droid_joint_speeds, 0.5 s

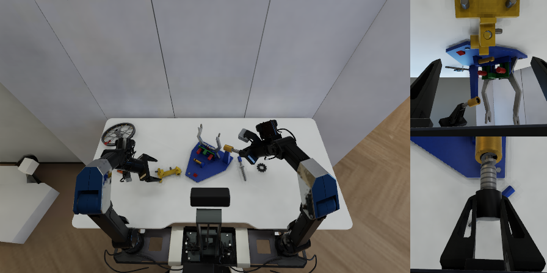R joints 20 101 -82 40 24 -32, 321 -140 166, 32 52 -79, 85 -52 0, 24. L joints 3 99 -56 34 -38 -111, 277 238 83, 21 -61 -76, 95 31 1, 95. Camera -139 4 951, 57 2 -82, 2 -100 -1

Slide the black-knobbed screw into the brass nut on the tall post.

[0.05, 0.05, -0.03, -0.05, -0.02, 0.05, 1.00, 0.00, 0.00, 0.00, 0.00, 0.00, 0.00, 0.00]
